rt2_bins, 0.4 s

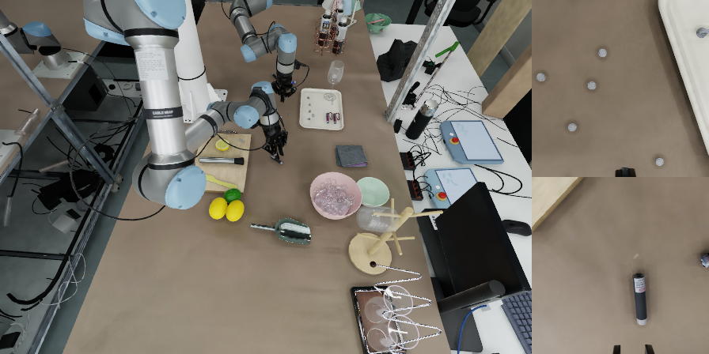R 429 -365 72, 27 -22 -94, 66 75 1, 24. L 435 -3 74, 0 0 -100, 93 -36 0, 7. Camera 417 -1132 1011, -3 57 -82, 100 6 0

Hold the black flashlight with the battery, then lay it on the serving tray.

0 128 128 128 128 128 128 185 128 128 128 128 128 128 255
